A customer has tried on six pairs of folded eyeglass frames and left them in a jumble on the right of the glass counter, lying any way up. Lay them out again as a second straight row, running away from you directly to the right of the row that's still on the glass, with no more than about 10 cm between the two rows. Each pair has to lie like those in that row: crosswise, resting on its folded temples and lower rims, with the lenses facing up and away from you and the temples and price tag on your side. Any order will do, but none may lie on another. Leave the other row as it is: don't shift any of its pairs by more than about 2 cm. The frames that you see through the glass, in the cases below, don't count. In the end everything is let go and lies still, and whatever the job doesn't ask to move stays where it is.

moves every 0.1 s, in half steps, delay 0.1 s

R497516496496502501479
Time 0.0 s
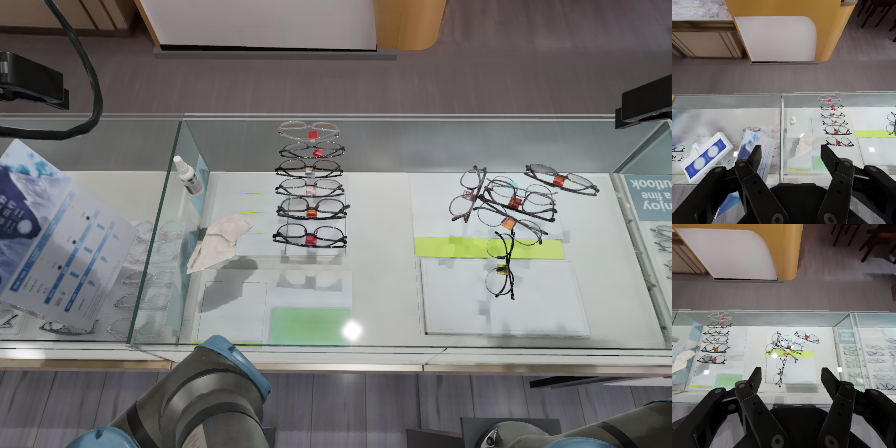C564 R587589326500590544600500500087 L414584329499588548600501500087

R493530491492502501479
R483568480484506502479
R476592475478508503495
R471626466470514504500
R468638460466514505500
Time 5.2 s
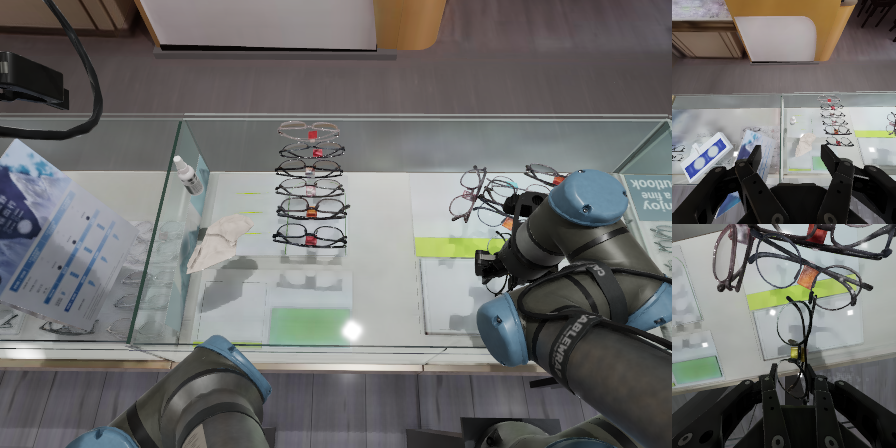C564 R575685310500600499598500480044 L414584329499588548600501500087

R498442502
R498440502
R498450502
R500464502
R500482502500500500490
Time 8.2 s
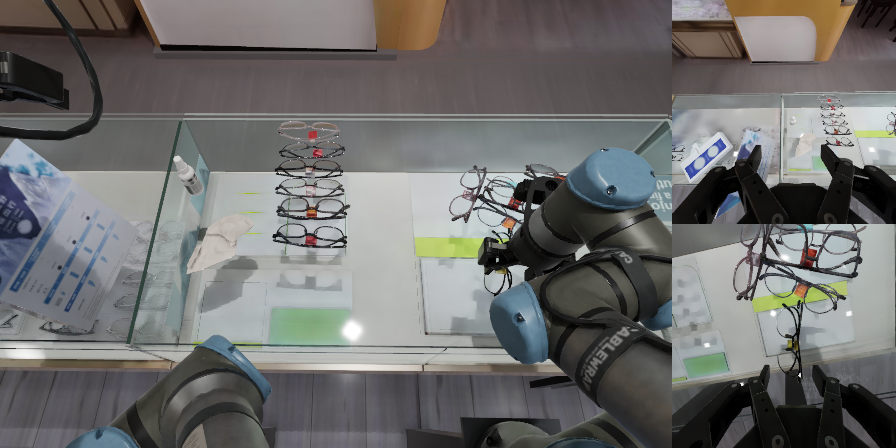C564 R575676311500600501598500480066 L414584329499588548600501500087

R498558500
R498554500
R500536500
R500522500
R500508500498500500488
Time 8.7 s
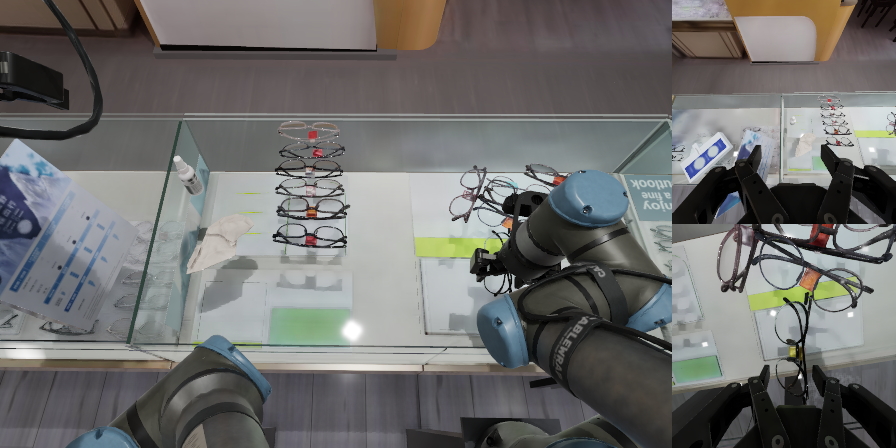C564 R575686311500600501598500482066 L414584329499588548600501500087

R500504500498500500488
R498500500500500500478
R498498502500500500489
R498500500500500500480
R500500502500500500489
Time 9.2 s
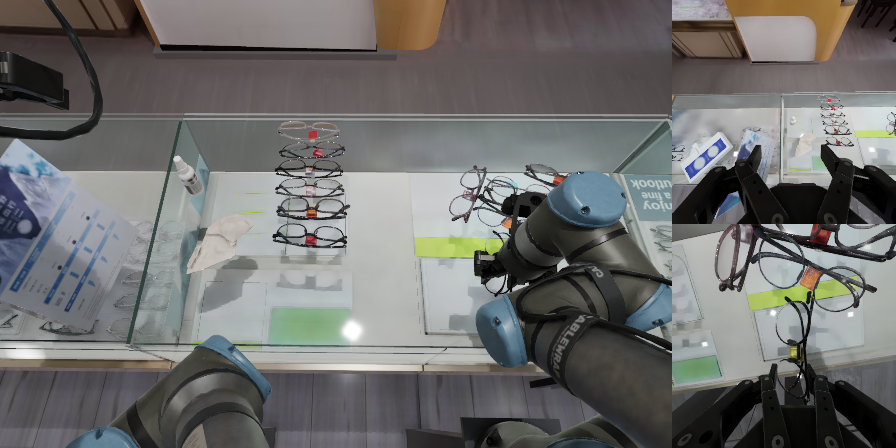C564 R575686311500600500598500482044 L414584329499588548600501500087

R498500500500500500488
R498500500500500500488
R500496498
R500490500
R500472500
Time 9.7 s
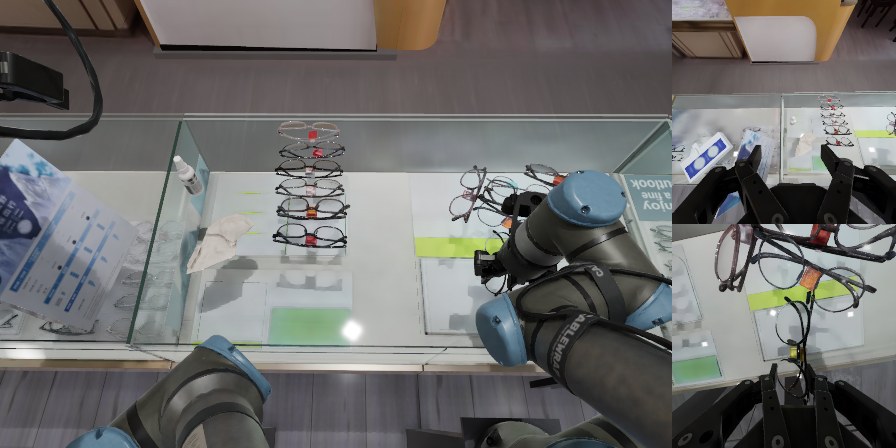C564 R575686311500600500598500482044 L414584329499588548600501500087

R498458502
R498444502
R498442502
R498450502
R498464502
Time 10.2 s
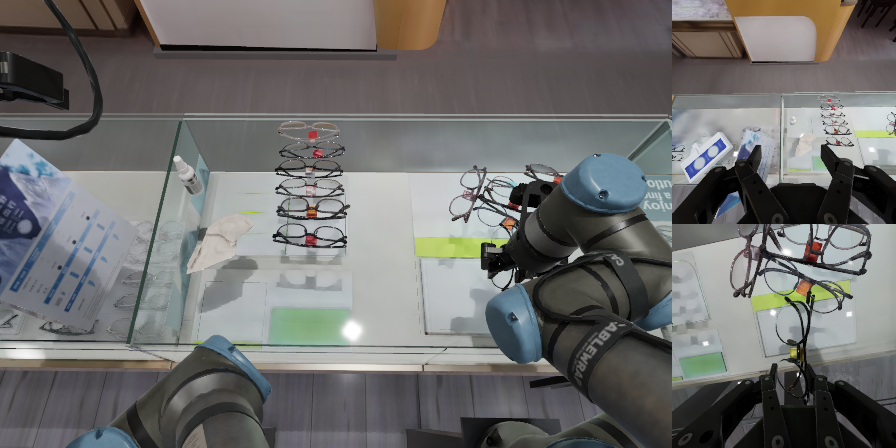C564 R575675311500600500598500482044 L414584329499588548600501500087

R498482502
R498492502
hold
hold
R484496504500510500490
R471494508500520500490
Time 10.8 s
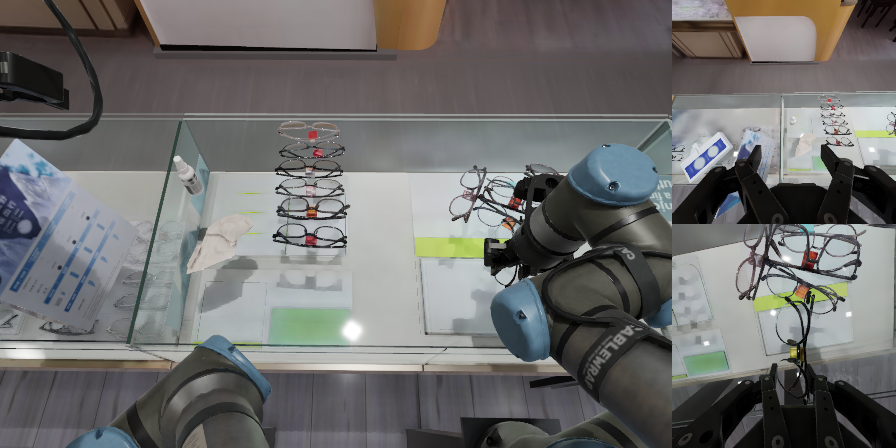C564 R575673311500600500598500481044 L414584329499588548600501500087

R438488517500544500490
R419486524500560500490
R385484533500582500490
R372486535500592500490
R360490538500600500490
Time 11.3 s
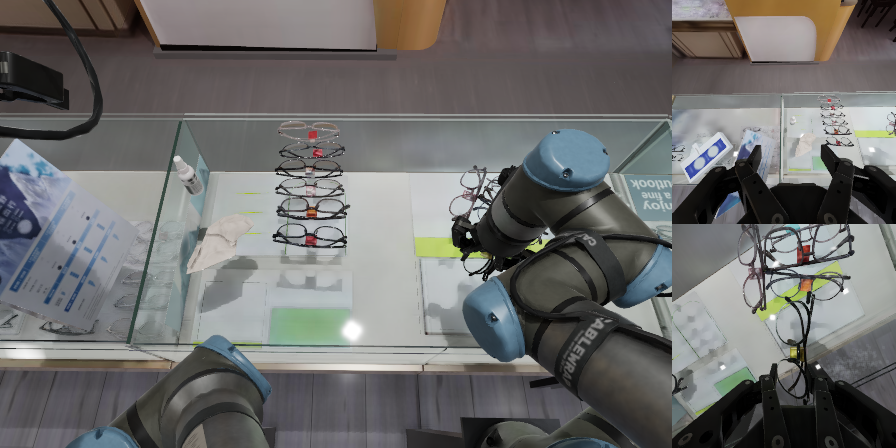C564 R558671316500600500582500442044 L414584329499588548600501500087

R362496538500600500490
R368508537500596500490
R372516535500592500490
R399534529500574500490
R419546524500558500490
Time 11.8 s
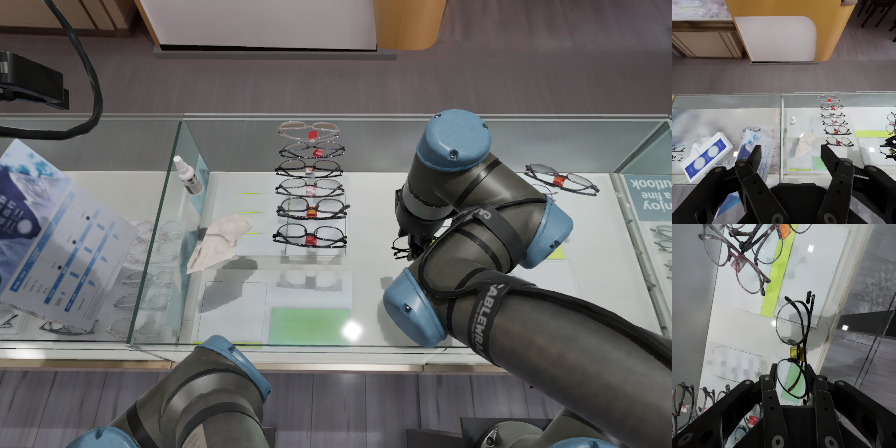C564 R526672324500600500514500401044 L414584329499588548600501500087

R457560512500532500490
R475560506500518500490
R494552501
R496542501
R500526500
